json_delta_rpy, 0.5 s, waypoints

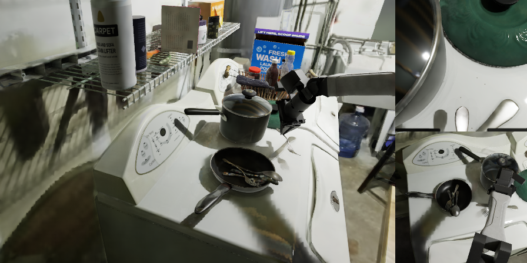R 494 -201 61, 43 -45 -79, -70 -71 2, 7. Camera 291 679 537, 47 -72 -51, -82 -57 6

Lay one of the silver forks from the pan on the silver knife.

{"arm": {"position": {"x": -2.1, "y": -3.4, "z": -26.8}, "rotation": {"roll": 1.4, "pitch": 0.6, "yaw": 2.2}, "grip": 0.00}}
